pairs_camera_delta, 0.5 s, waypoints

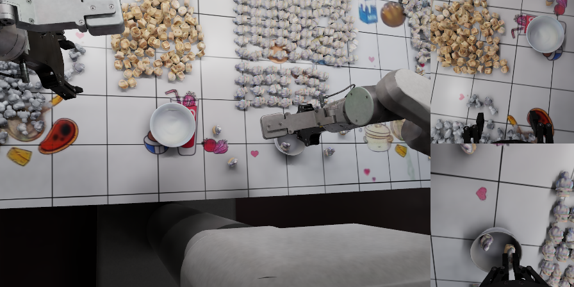R 181 -34 758, -29 11 95, -17 -98 6, 7. L -237 -124 543, 13 3 99, 20 98 -5, 69. Camera 707, 30 -11 -95

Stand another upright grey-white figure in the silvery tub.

R: position x=-2 y=-1 z=+6 rotation rx=+0.1 ry=-0.2 rz=-0.3 grip=-3 | L: position x=+1 y=+0 z=+0 rotation rx=+0.1 ry=-0.1 rz=+0.0 grip=+1
